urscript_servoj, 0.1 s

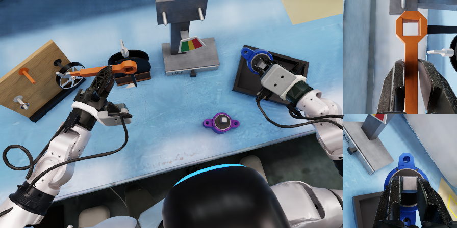R joints 21 -70 -31 -36 30 24 21, 302 -236 197, 88 29 -38, 47 -62 63, 16. L joints -28 83 -25 -32 5 7 1, 334 117 252, 82 -57 -8, -11 -1 -99, 14. Camera 80 40 720, 27 -6 -96, -23 -97 0
servoj([0.3644, -1.2239, -0.5409, -0.6248, 0.5215, 0.4189, 0.3701]) # right
rq_move(205) # right
servoj([-0.4875, 1.4421, -0.4403, -0.5645, 0.0891, 0.1301, 0.0150]) # left
rq_move(212) # left

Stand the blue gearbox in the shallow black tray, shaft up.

servoj([0.3546, -1.2135, -0.5773, -0.4780, 0.6131, 0.4518, 0.4523]) # right
rq_move(255) # right
rq_move(255) # left
